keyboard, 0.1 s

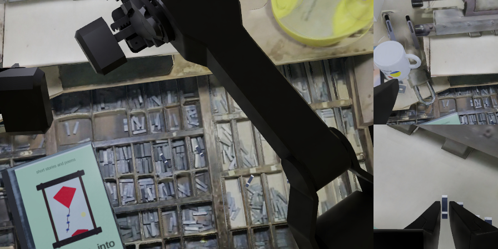R -62 646 378, -28 85 44, 83 -1 55, 8. L -225 521 240, -2 65 76, 100 -2 4, 86. Camera 797, 0 94 33, 100 0 0

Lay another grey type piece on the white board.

R> d2 r1 s5 i1 j1
